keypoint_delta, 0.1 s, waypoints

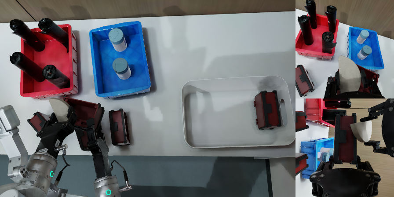R -200 666 97, -27 14 95, -9 -99 12, 46. L -270 618 120, -3 60 80, 93 -27 23, 46. Camera 861, -9 96 25, 100 9 0

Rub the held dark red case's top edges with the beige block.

R501500500495455506504546495 L458507509490496504499491505
